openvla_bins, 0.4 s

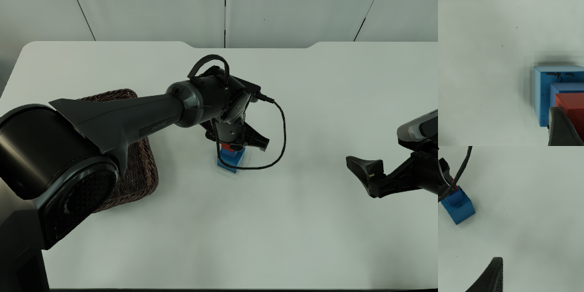R 259 8 492, -33 -27 91, 90 -37 22, 99. L 23 -11 660, 8 29 95, 90 39 -20, 28. Camera 672, 0 -49 -87

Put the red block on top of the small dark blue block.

128 128 128 128 128 128 254 128 128 128 128 128 128 119
